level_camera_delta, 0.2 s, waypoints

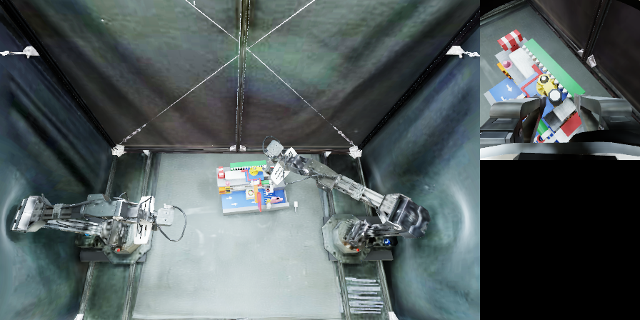R 138 986 450, -54 76 37, 57 1 82, 33. L -256 966 205, 30 95 0, 0 0 100, 0. Camera 1219, 3 90 43, 100 -3 0

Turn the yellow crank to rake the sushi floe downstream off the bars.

R497503495499498499501 L501500500500500500500
